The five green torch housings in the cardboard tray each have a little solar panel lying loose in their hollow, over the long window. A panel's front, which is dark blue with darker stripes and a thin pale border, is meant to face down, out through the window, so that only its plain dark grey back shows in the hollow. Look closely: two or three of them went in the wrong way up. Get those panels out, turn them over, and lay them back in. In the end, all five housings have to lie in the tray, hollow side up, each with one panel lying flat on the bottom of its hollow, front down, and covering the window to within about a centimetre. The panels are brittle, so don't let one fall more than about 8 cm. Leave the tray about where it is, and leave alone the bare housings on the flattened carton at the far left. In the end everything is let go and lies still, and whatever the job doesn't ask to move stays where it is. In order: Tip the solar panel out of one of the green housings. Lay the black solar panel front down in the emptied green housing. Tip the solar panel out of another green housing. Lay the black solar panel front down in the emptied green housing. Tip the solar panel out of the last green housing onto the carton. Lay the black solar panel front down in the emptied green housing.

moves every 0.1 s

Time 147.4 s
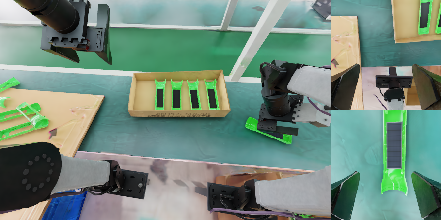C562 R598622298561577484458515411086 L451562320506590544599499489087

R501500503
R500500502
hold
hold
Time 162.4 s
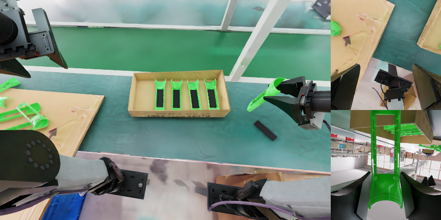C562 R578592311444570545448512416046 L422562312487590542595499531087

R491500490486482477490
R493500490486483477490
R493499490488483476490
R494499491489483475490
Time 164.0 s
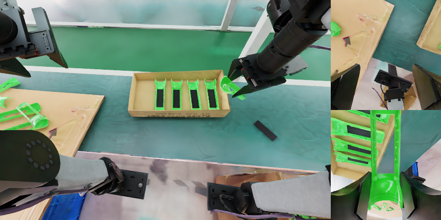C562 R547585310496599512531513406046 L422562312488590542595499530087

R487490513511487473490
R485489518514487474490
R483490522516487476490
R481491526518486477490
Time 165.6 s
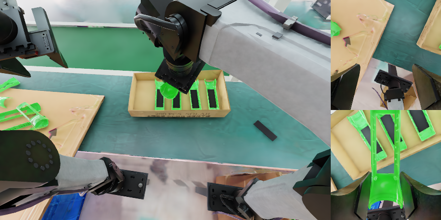C562 R503586317509584553586520453046 L422562312488590542595499530087

R469514536516488488490
R468515536517487489490
R469514535517488490490
R467514535517488491490
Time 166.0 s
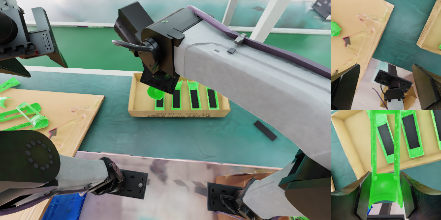C562 R492590321502580560593521469046 L422562312488590542595499530087

R464514537518488491490
R466514536518489492490
R467517534517489492490
R471517532516490492490
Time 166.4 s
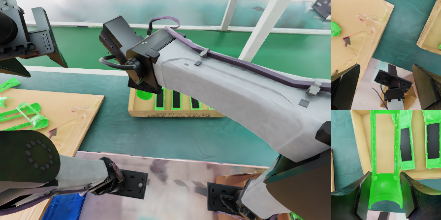C562 R481594324494575566596521484046 L422562312487590542595499530087

R473516532515492493490
R482512528513496494490
R488513525511498494490
R492514523510499493490
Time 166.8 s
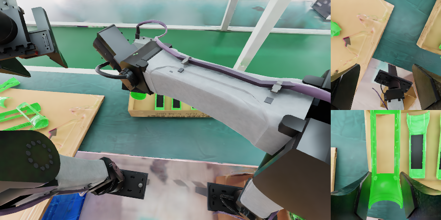C562 R474597327489571569598520495046 L422562312487590542595499530087

R492517522509500493490
R493519520508501493490
R497518519507502493490
R500517519507503493490
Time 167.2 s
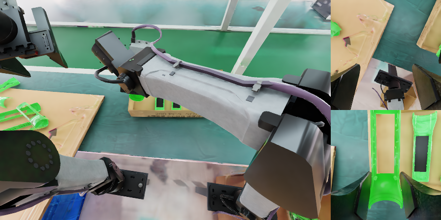C562 R472600327488571569598518498046 L422562312487590542595499530087

R502516519506503493490
R503517518506504493490
R503518518506504493490
R503515518506504493490
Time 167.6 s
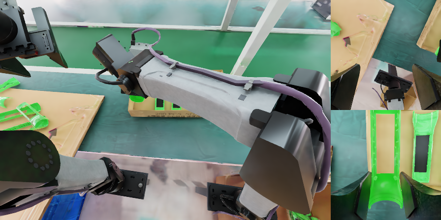C562 R471603327489572568599517498046 L422562312487590542595499530087

R503512518506504494490
R503510518507504494490
R503508518507504494490
R503508518507504494490
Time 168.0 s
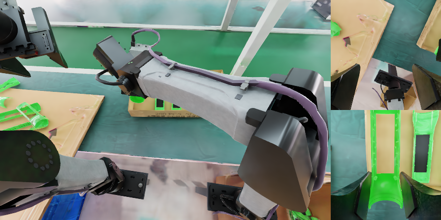C562 R472604327489572568599516498046 L422562312487590542595499530087

R503508518507504495490
R503505516507503495490
R503498514507503497490
R503494510506503498490
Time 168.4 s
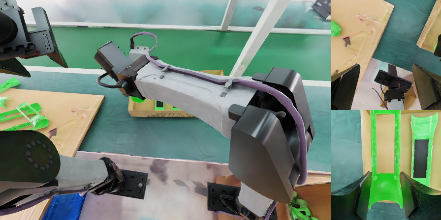C562 R472607330493570571599512497046 L422562312487590542595499530087

R503494507504502499490
R502497504
R500498501
hold
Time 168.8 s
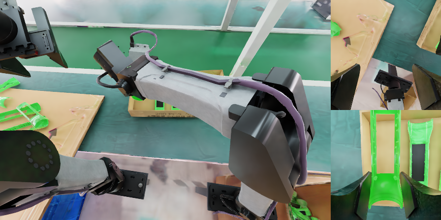C562 R472606332495568573599511496046 L422562312487590542595499530087

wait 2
R498509498498500499490
R497518497497499497490
R496527495495499496490
R495530494495498495490
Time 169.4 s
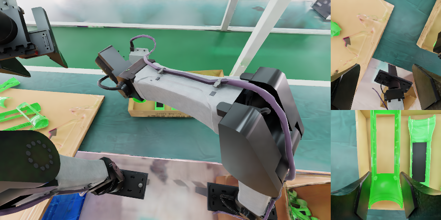C562 R472611331497570571600508496046 L422562312487590542595499530087

R496528494495498495490
R497525494495499496490
R498523495496499496490
R499520496496499497490
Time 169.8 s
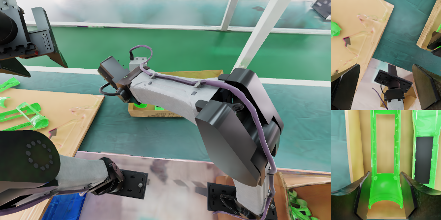C562 R472620330500573568600502497046 L422562312487590542595499530087

R499514496497499498490
R499512496497499498490
R499510496
R499512496497499498490
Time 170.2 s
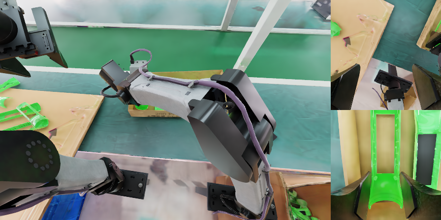C562 R472623330502575567600500497046 L422562312487590542595499530087

R499511496
R499511496497499498490
R499511496
R499509496
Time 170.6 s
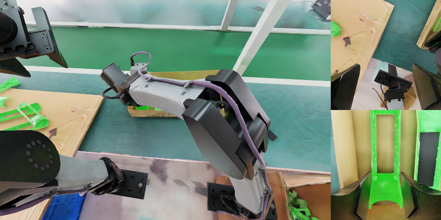C562 R473626330503575566600499497046 L422562312487590542595499530087

R499506496
R499505496
R499505496498499499514
R499505495498499499513
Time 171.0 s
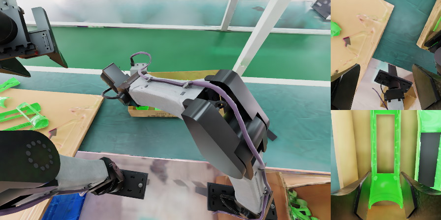C562 R473626330503575566600498497052 L422562312487590542595499530087

R499505495498499499512
R499505495
R499505495
R499505495
R499505495
R499505495
R499505495
R499505496
R499504496
R499504496
R499504496
R499504496
R500504496
R501494498500500501500
R501484500502500503500
R502467503504501506500
R504449506507501509500
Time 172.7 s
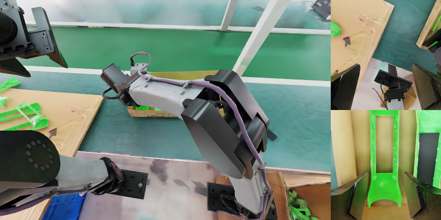C562 R473626330503576565600498497057 L422562312487590543595499530087

R508437506509500511500
R512426508511500513500
R526427507512498511507
R537436505511496509507
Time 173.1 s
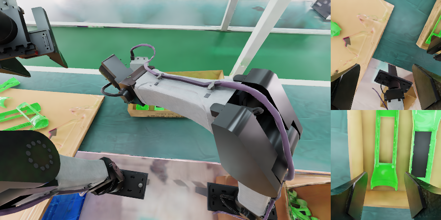C562 R473617327496575566600505501060 L422562312487590543595499530087

R538450506510497506500
R540459506509496505500
R540464504509495504500
R545467499508493503500
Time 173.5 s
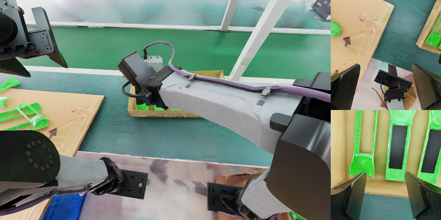C562 R486613323491576565600505508064 L422562312487590543595499530087

R533464505509496504500
R532464506510496504500
R534468503510495503500
R545473497508494502500
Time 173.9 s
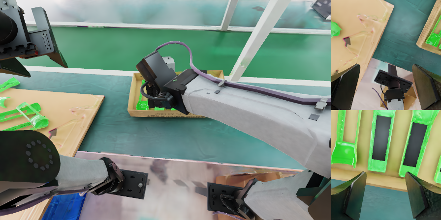C562 R494612320488576563599504514064 L422562312487590543595499530087

R535470502509496503500
R533469503510495503500
R535472501510494502500
R545477496508493501500
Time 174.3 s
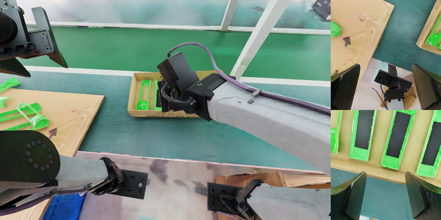C562 R507611315485578561598502521064 L422562312487590543595499530087

R535475501509496502500
R533474500510495501500
R536478496509493500500
R546481492508493499500
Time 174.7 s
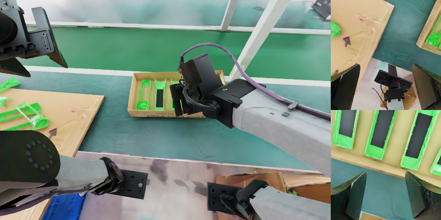C562 R517610312482578560596501527064 L422562312487590543595499530087

R536479497509495500500
R534480495509494499500
R537484492508492498500
R546486488508492497500
